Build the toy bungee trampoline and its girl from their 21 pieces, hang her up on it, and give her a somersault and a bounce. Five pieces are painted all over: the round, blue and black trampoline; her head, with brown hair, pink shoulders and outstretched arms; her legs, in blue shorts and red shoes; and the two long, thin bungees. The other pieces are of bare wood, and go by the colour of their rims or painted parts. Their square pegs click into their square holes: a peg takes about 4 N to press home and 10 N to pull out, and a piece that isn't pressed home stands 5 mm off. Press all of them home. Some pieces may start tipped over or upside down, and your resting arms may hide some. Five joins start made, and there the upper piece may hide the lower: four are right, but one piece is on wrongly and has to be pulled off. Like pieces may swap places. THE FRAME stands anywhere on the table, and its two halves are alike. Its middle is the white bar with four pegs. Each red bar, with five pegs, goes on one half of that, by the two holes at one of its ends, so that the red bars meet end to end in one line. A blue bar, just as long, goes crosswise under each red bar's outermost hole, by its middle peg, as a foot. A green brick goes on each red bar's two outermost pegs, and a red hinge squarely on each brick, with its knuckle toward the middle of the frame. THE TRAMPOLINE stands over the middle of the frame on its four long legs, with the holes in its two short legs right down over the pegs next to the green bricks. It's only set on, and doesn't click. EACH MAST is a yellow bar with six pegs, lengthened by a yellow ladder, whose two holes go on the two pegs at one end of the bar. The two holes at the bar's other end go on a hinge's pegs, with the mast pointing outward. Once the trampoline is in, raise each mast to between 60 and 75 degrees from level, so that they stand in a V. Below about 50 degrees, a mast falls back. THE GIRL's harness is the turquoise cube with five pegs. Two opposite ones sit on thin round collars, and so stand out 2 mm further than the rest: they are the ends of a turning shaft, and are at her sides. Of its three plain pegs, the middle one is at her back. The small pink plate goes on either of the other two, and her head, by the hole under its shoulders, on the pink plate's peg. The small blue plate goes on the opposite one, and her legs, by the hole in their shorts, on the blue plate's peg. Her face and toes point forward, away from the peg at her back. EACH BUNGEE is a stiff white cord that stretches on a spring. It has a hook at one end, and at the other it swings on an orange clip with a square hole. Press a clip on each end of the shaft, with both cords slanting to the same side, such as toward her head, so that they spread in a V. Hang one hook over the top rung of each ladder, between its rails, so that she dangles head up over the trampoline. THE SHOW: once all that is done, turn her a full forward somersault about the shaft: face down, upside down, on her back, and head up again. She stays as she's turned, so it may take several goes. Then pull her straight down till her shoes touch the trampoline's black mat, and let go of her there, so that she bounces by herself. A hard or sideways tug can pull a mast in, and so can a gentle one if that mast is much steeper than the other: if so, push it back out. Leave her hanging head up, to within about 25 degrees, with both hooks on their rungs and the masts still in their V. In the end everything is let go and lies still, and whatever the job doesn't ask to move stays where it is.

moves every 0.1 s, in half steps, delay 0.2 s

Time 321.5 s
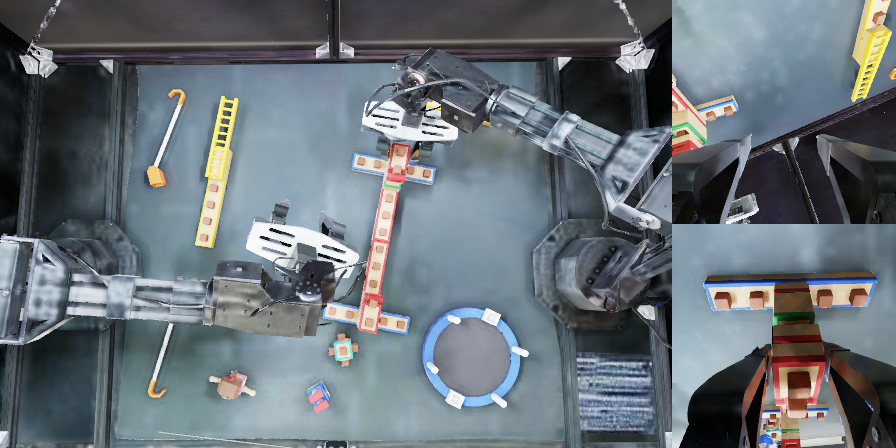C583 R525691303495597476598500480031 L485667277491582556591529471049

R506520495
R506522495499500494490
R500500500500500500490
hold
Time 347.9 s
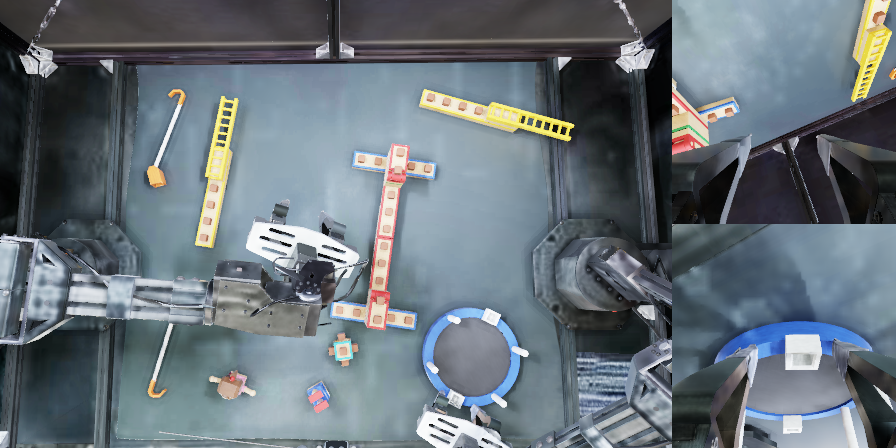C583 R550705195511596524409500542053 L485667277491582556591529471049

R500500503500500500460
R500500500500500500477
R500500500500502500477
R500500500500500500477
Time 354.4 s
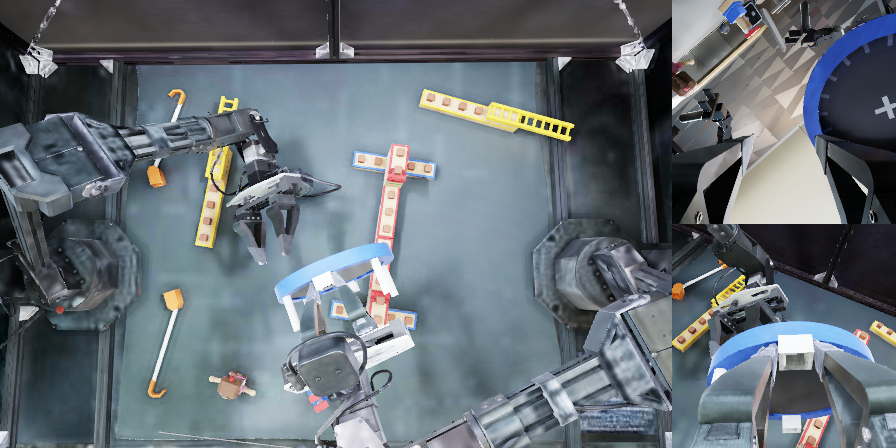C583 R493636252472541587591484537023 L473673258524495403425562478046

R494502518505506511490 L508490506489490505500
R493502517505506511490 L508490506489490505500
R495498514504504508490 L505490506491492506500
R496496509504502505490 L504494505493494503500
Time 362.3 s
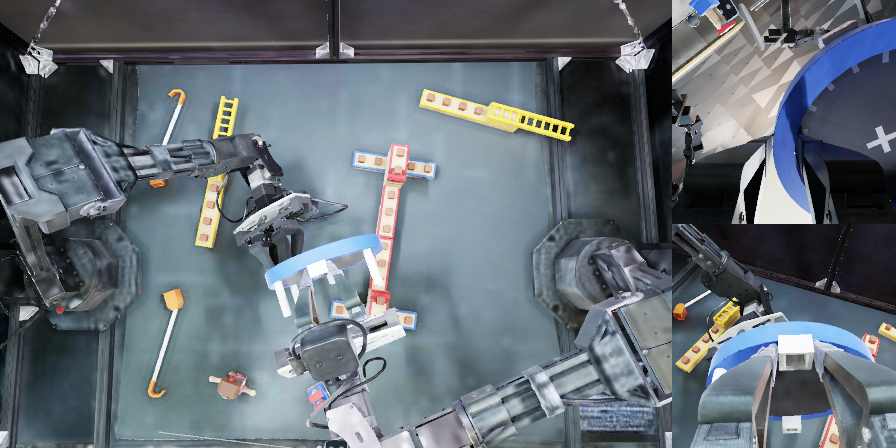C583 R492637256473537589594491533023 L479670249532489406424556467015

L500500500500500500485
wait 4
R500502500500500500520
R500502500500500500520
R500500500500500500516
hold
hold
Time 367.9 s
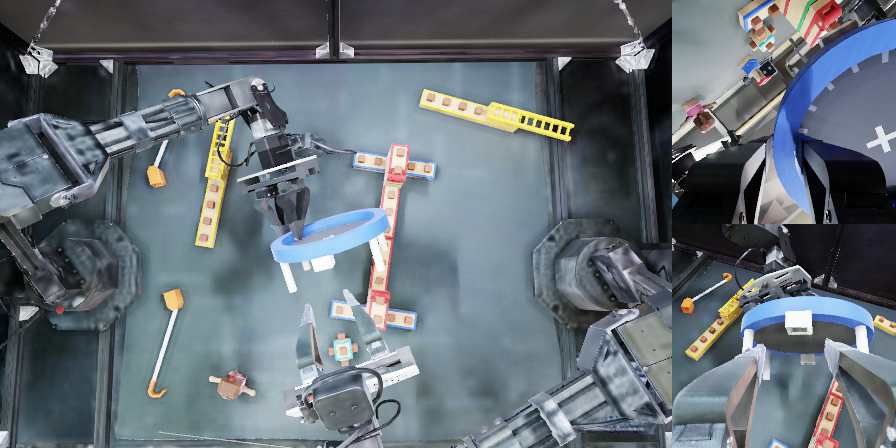C583 R495633246473537589594491533042 L481671266527531409424565499015

L506504556546500501490
L506502556546500501490
L505502558546500501490
L504498555546500501490
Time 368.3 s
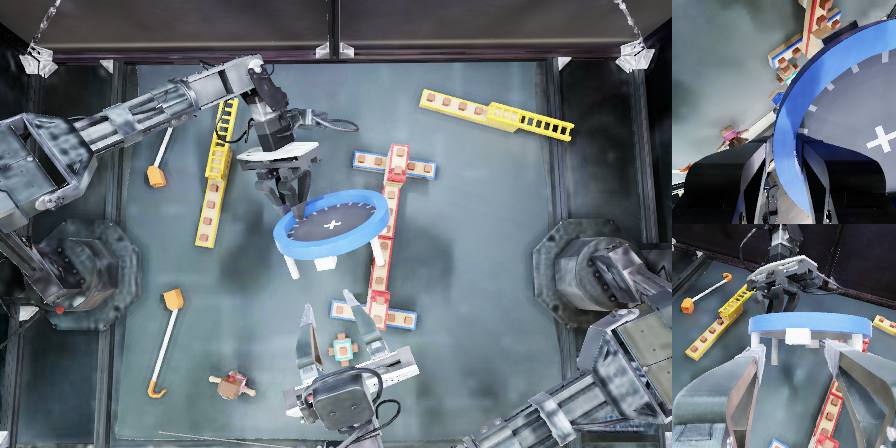C583 R495633246473537589594491533042 L481674275525554420423561517015

L504496555546500501490
L505494551547502500490
L505494548547502500490
L505492544547504500490
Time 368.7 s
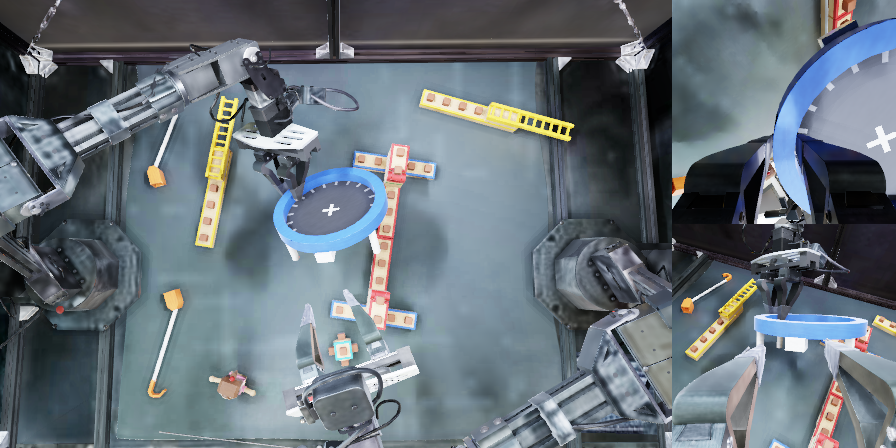C583 R495633246473537589594491533042 L480675284523574436422553533015

L505490541547504500490
L504488535544506500490
L504488532544508500490
L501490526544510500490
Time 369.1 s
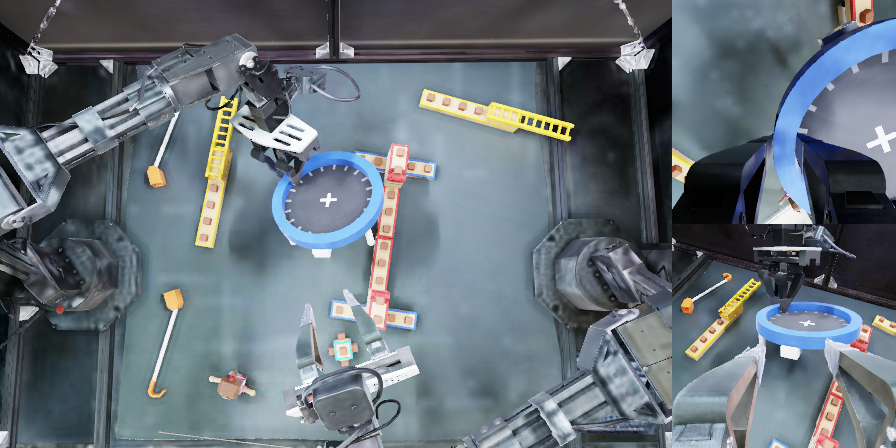C583 R495633246473537589594491533042 L479676291520588457422541548015

L499494519544514500490
L492502504543516502490
L489508492539520504490
L482522474535524506490
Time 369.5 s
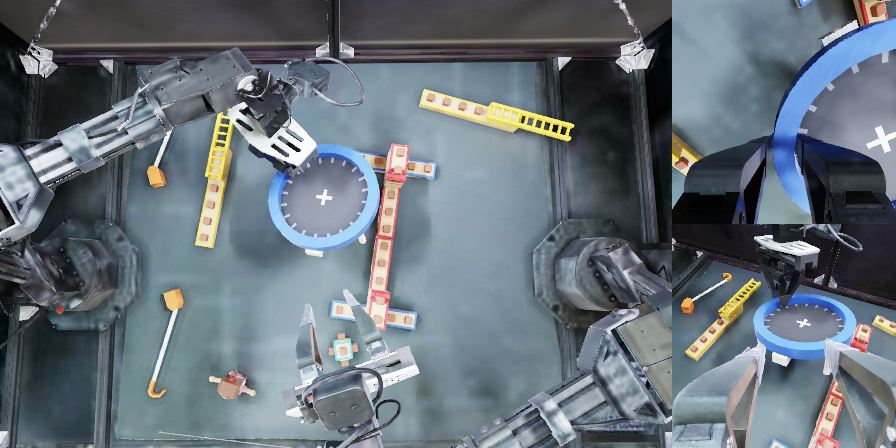C583 R495633246473537589594491533042 L478675295516596479426526562015

L474534461531528508490
L468542452523528509490
L465544450516524509490
L466542455513522509490
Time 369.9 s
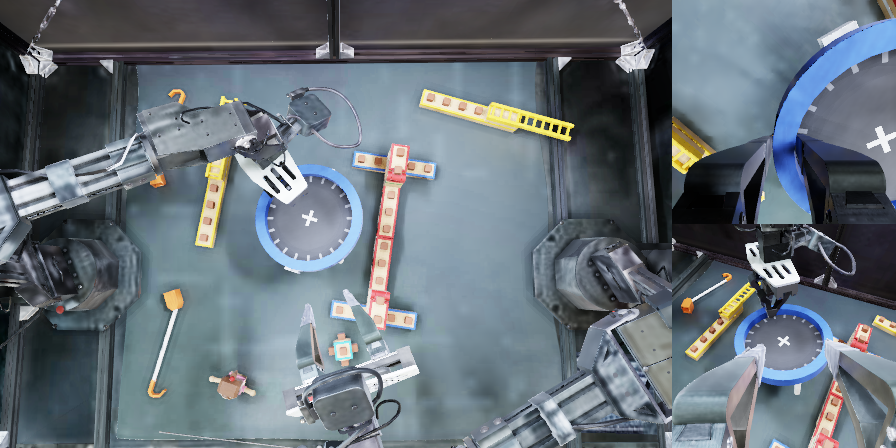C583 R495633246473537589594491533042 L473680289509599495436510576015

L468538459509518509490
L471534464505514506490
L477530471502510504490
L481524479502508504490
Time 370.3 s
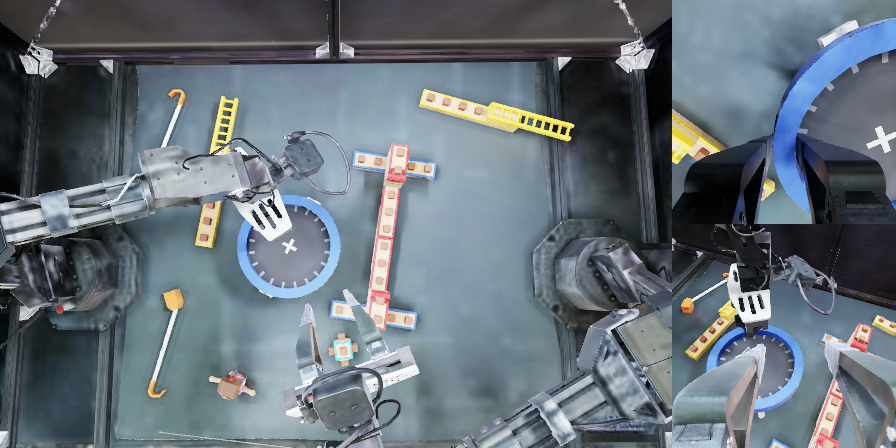C583 R495633246473537589594491533042 L467687281503600499445502583015

L487520483503508502490
L492516487503506502490
L499516494
L503516500
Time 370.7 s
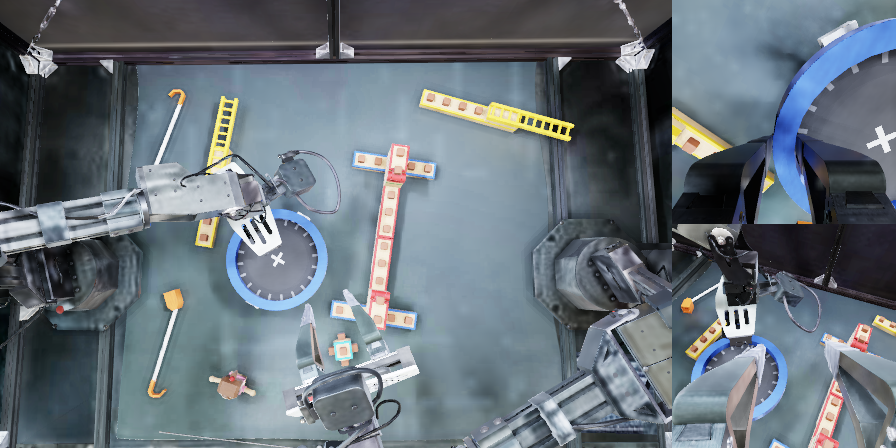C583 R495633246473537589594491533042 L462692275499600499449501586015

L505516504
L505520504
L505524504
L505524504
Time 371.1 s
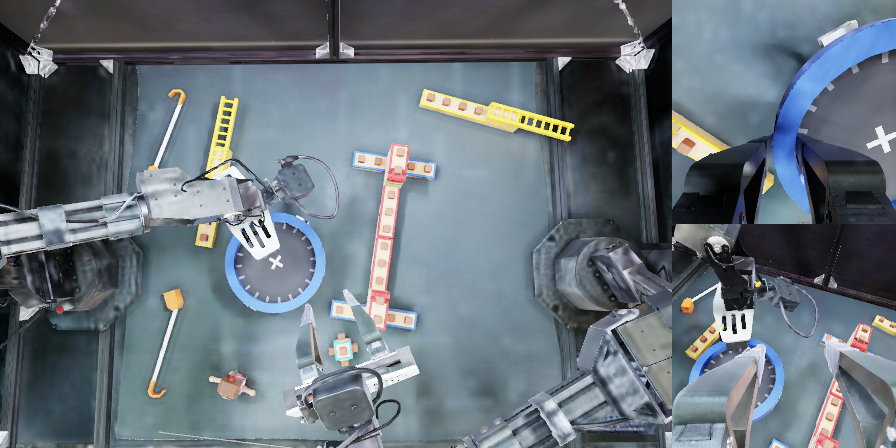C583 R495633246473537589594491533042 L461694275500600499450501587015

L503518502
L503512502
L505508504
L505508504
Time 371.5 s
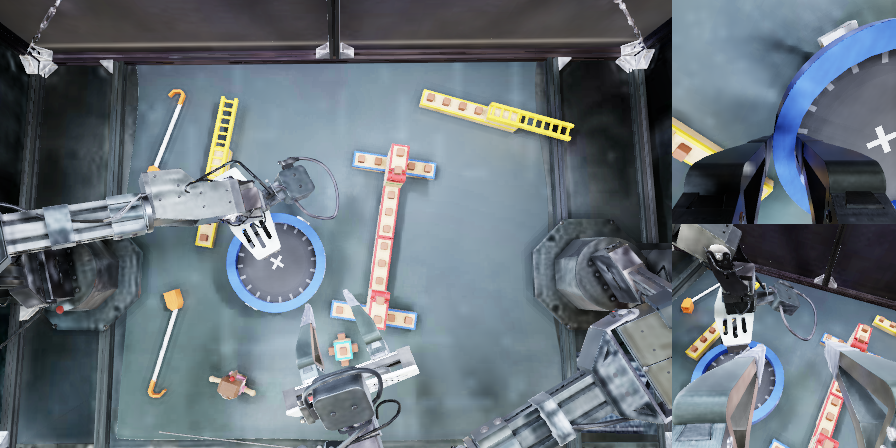C583 R495633246473537589594491533042 L461696275500600499450501587015

L505508504
L506508502
L505508504
L506508502
L505508504
L505506504
L506506502
L506506502
L506506502
L506506502
L506506502
L505506504
L504502501
L503500502
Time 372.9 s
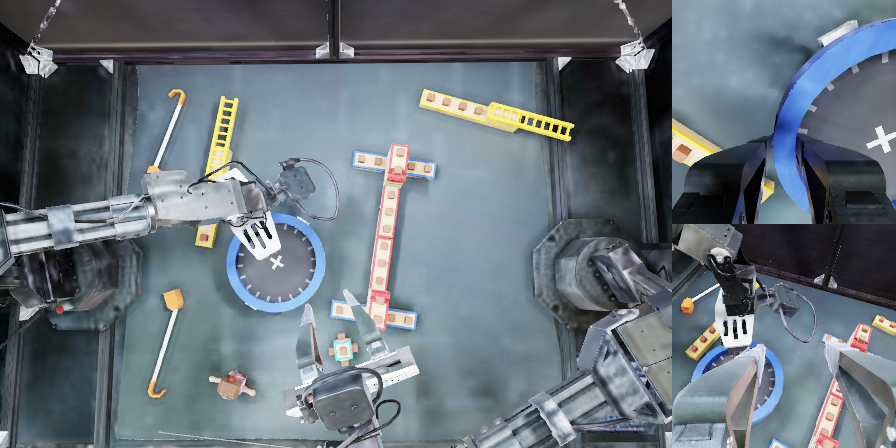C583 R495633246473537589594491533042 L461697275499600500451500587015

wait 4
R498512516489502492500 L502500501500500500515
R496528529479504482500 L503500500501500498515
R492548541471506479500 L503472500501500498512
R492560549468508479500 L503444500
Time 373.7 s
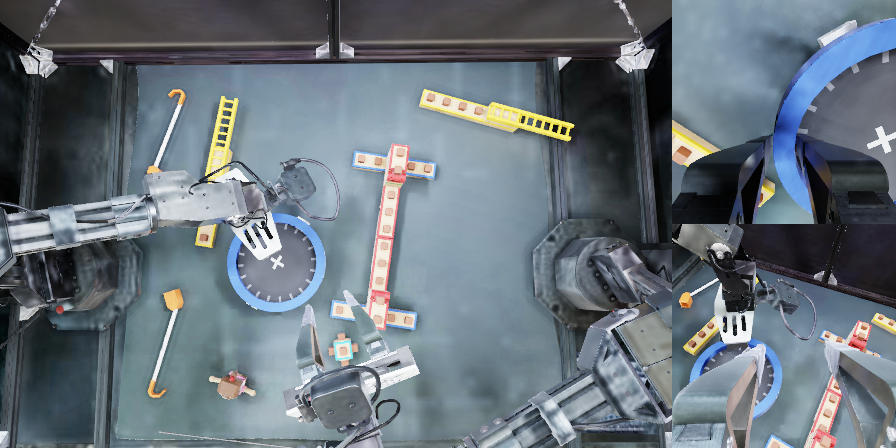C583 R495634246474541587594489534042 L461697275499600500451499587022

R492564541469508482500 L485426497
R494560532469506485500 L467422491
R495548524474504488500 L463434490
R496548522474504488500 L449450485
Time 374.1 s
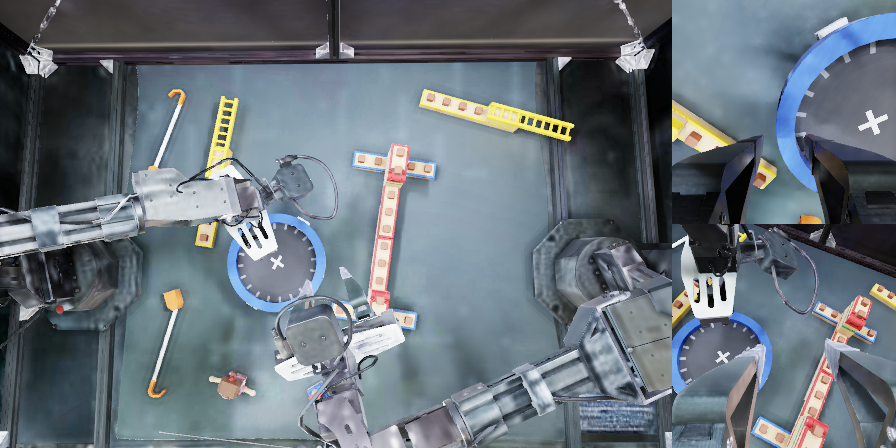C583 R494644253483559579593483532042 L460689275499600500451499587029

R498548520473506490500 L434460482
R498546520475506490500 L434468482
R496544519474506491500 L428474480
R497546518473506493500 L422482478
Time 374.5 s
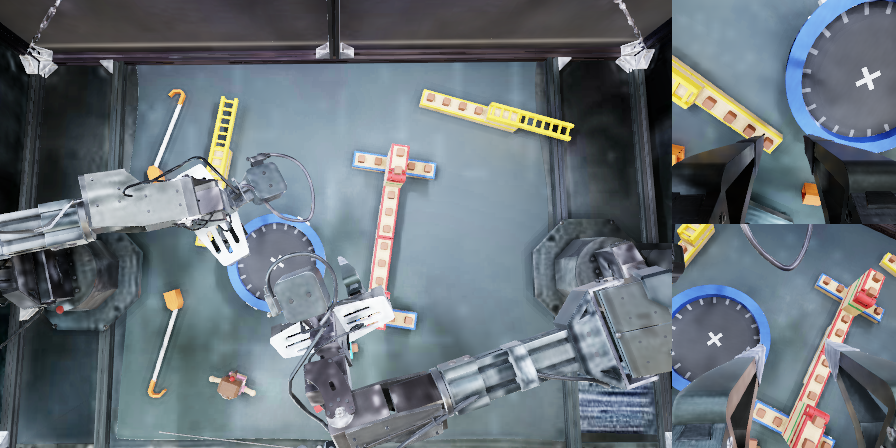C583 R494652257490571569592481533042 L451680272500600501451500587029

R498542516475506494500 L425486480
R498542516472506494500 L425494480
R499546514470506493500 L419500478
R499542514474506496500 L425502480
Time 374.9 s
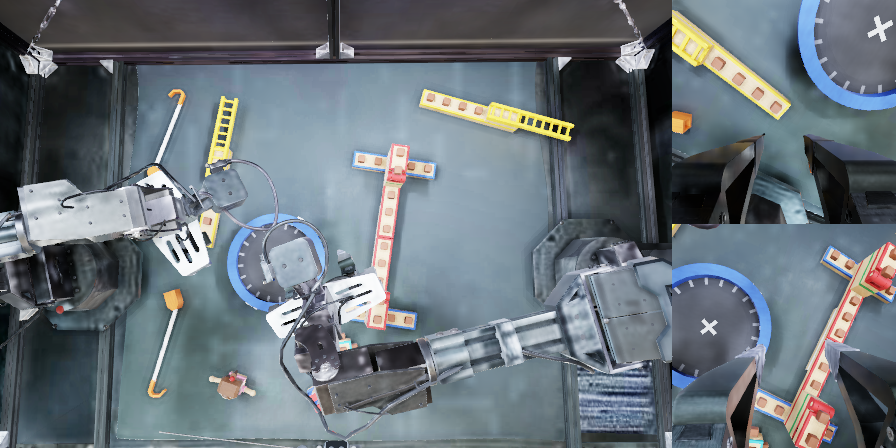C583 R493659259495580560592481533042 L440676269501600501451500587029

R498546513469508495500 L454504489
R499554512465508494500 L479506495
R498556513461510496500 L491508499
R498554513460512498500 L494508498
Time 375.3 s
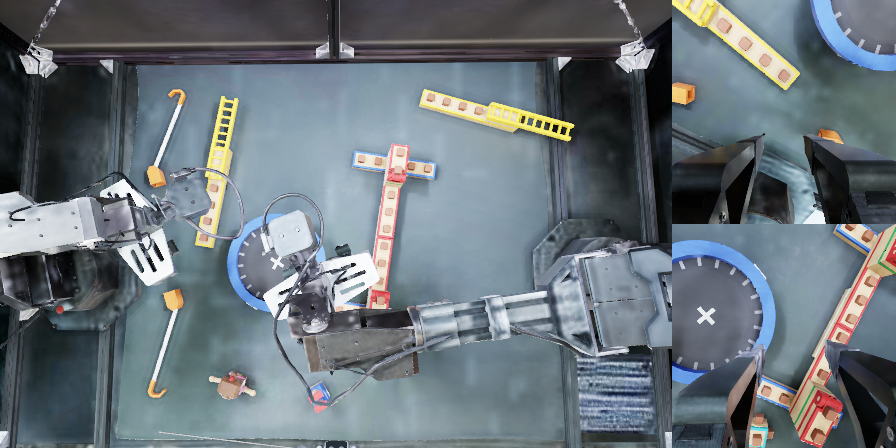C583 R493667261499590543593485534042 L429675266502600501451500587029

R496554512460512498500 L496506499
R496548509463512500500 L496506499
R498536506473508500500 L496506499
R499530504480508500500 L496506499
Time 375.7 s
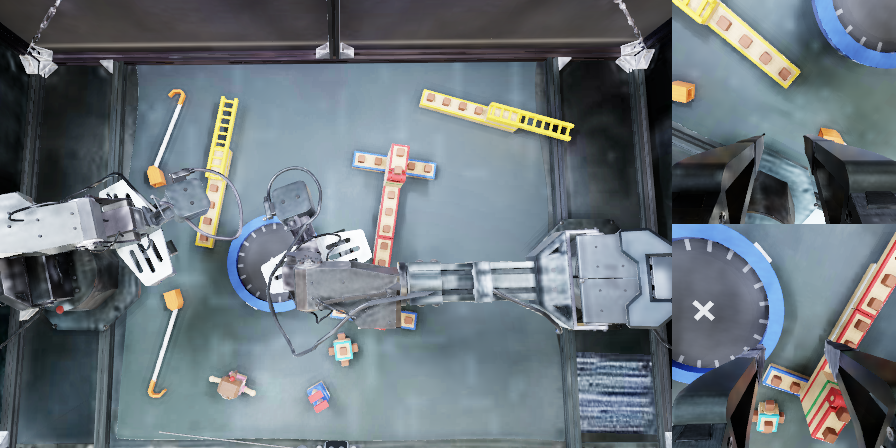C583 R492676263502598521595491531042 L429675266501600501451500587029

R499528502484506501500 L496506499
R499526502486506502500 L496506499
R499524504487506501500 L498506499
R499522504487506501500 L498504499
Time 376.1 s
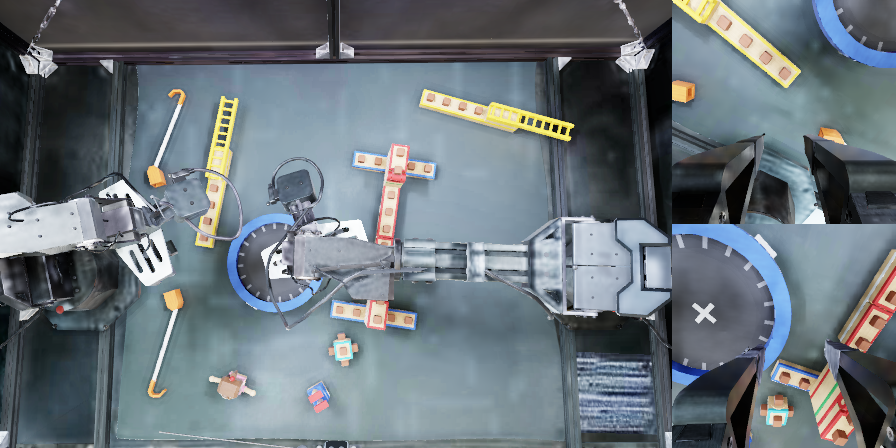C583 R491680263502599511596495528042 L428675266501600501451500587029

R502522504487506501500
R502522504488504499500
R502516504491502499500
R502510504
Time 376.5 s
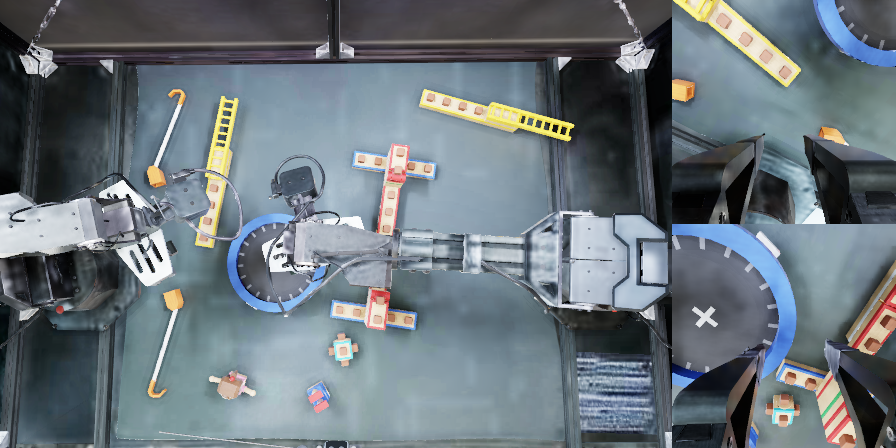C583 R490684263501600504597499526042 L428675266501600501451500587029

R502506501
R502504501
hold
hold
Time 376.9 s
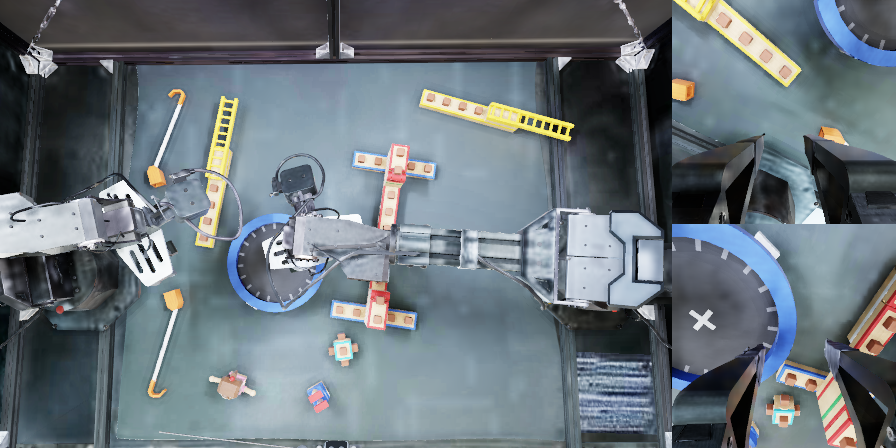C583 R490685264501600502597498526042 L428675266500600501451500587029

hold
hold
R503502502
hold
hold
